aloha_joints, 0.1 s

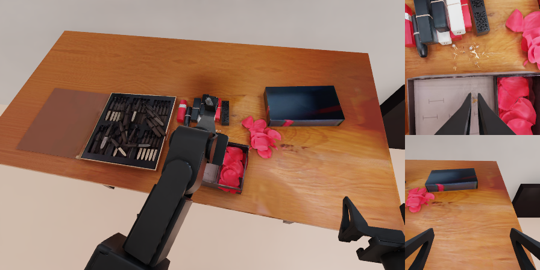R joints 5 4 -2 -106 -5 1 32, 440 -222 113, 93 2 -36, 1 -100 -1, 99. L joints 30 -3 -20 73 11 10 -76, 549 115 68, 42 -8 -91, -14 -99 2, 8. Camera 326 63 557, 45 13 -88, 15 -99 -7
[0.519, -0.044, -0.352, 1.282, 0.198, 0.180, -1.322, 0.08, 0.088, 0.076, -0.029, -1.841, -0.089, 0.016, 0.557, 0.99]

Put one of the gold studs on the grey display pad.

[0.481, -0.067, -0.372, 1.324, 0.199, 0.199, -1.316, 0.04, 0.088, 0.076, -0.029, -1.841, -0.089, 0.016, 0.557, 0.99]
